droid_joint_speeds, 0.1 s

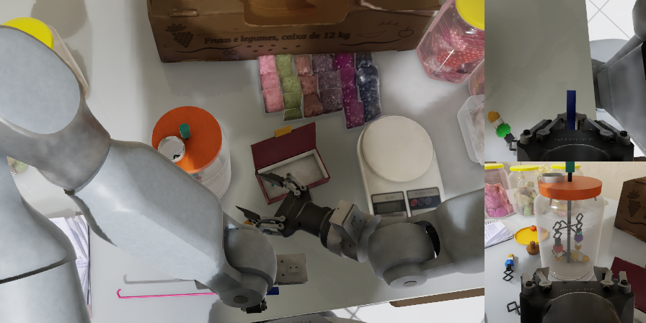R joints 6 34 -101 132 59 6 38, 332 -1 117, 59 66 -47, 75 -66 0, 69. L joints 139 84 -72 -131 -108 32 -20, 160 12 51, -6 -11 -99, -99 13 5, 14. Camera 100 53 980, 32 -6 -95, -17 -99 0

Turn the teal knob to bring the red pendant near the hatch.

[0.00, 0.00, 0.00, 0.00, 0.00, 0.00, 0.00, 0.32, -0.05, -0.02, -0.04, -0.04, -0.05, 0.02, 0.00, 1.00]
